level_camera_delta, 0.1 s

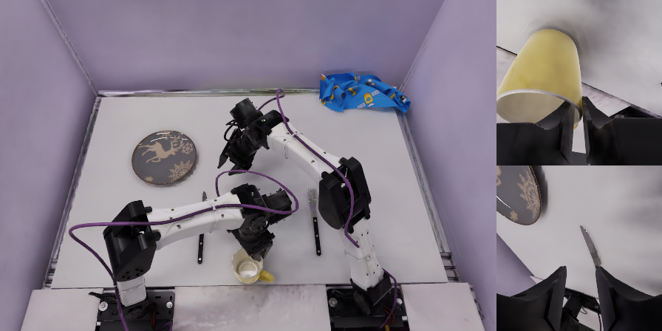R -70 863 521, -46 88 16, 81 48 -34, 34. L 21 891 268, 0 100 -1, 80 0 60, 7. Camera 980, -1 85 52, 100 1 0

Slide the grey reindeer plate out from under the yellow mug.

R500500500500500500499 L501490501501501500493
